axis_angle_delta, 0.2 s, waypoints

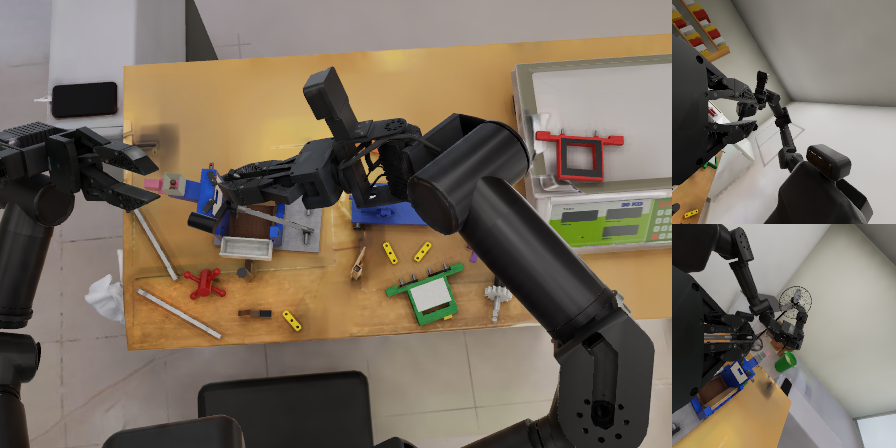R 434 -56 341, 4 90 -42, 76 -31 -58, 11. L 440 56 356, -40 -86 32, -77 12 -63, 36. Camera 206 -187 1113, 21 -1 -98, -6 -100 0

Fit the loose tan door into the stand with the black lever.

right position: 2.4 1.8 2.3; rotation: -0.03 0.97 0.25 8.1; gripper: 0.0
left position: -0.2 -0.4 -0.1; rotation: 0.12 -0.01 -0.99 0.4; gripper: 3.6
